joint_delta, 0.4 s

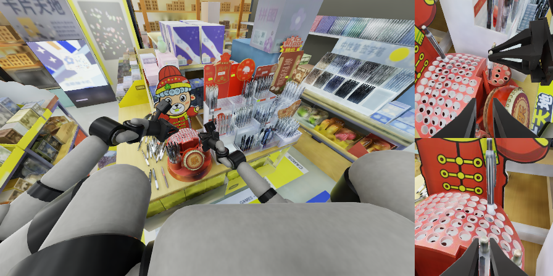R joints 6 12 -31 -109 1 16 -9, 561 82 204, 75 63 -19, 65 -76 1, 9. L joints 16 63 26 -144 52 46 -29, 490 185 303, 57 -60 -56, -73 -68 0, 14. Torso joints 709. Base. Camera 64 63 676, 71 -3 -71, -2 -100 2

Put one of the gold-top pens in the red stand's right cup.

R503495504521496479497491 L500500500500500500500501 B500500500
